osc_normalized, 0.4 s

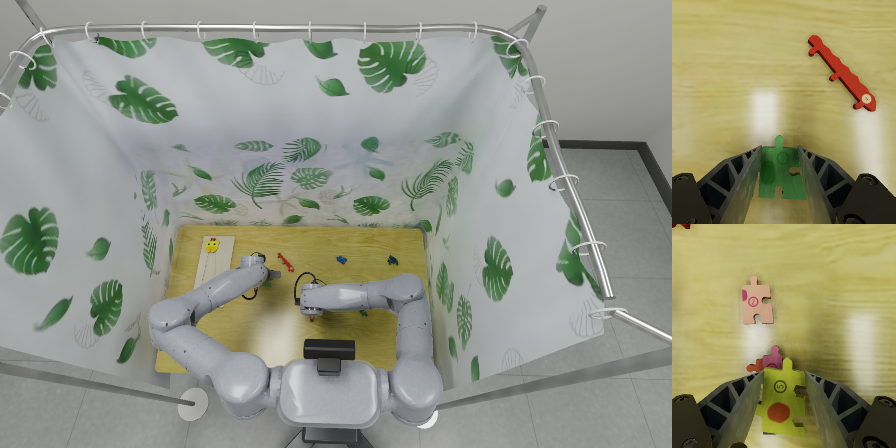R 343 72 39, 24 0 -97, 0 -100 0, 31. L 443 277 46, 30 2 -95, 4 -100 0, 29. Camera -84 -14 1407, 50 1 -87, 3 -100 0

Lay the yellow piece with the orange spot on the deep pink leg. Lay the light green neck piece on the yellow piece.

[0.017, 0.050, -0.055, -0.001, 0.000, 0.030, 0.38, 0.000, 0.000, 0.000, 0.000, 0.000, 0.000, 0.44]
